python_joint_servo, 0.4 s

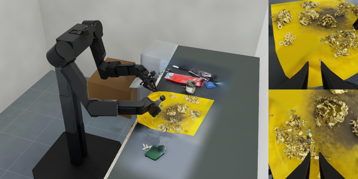R joints -43 11 36 -55 -45 36 61, 542 -38 24, 17 58 -80, 82 -53 -21, 16. L joints 8 -11 -6 102 16 -12 -56, 468 158 61, 73 -29 -61, -37 -93 0, 23. Camera 899 -1475 1213, -27 78 -56, 94 33 0
right.servo_j([-0.743, 0.197, 0.623, -0.963, -0.781, 0.634, 1.073])
right.gripper.move(0.016)
left.servo_j([0.131, -0.188, -0.107, 1.777, 0.280, -0.207, -0.981])
left.gripper.move(0.023)

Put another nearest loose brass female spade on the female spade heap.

right.servo_j([-0.746, 0.189, 0.629, -0.968, -0.778, 0.633, 1.065])
